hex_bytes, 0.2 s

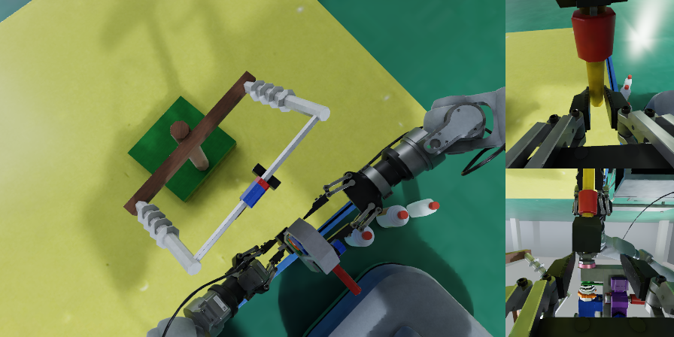R 116 688 23, -77 19 -61, 62 2 -78, 57. L 61 825 -3, 64 50 58, 67 0 -74, 16. Camera 957, 0 98 19, 100 0 0

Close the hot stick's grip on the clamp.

91D7BA8027B081C80E89C800800800800800800FFF
